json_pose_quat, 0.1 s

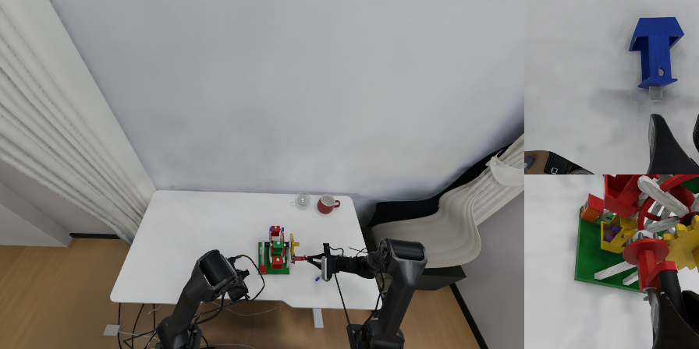R 289 -165 150, 33 77 -54, 86 -1 51, 12. L 240 181 71, 46 22 -86, 45 -89 1, 23. Camera -63 62 1103, 66 -1 -75, 1 -100 2
{"right": {"position": [0.289, -0.165, 0.150], "rotation": [0.123, -0.539, -0.694, -0.461], "gripper": 0.012}, "left": {"position": [0.240, 0.181, 0.071], "rotation": [0.058, -0.939, -0.223, -0.257], "gripper": 0.023}}

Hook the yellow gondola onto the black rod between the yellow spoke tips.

{"right": {"position": [0.304, -0.164, 0.153], "rotation": [0.128, -0.534, -0.703, -0.453], "gripper": 0.000}, "left": {"position": [0.236, 0.182, 0.070], "rotation": [0.057, -0.940, -0.224, -0.250], "gripper": 0.024}}
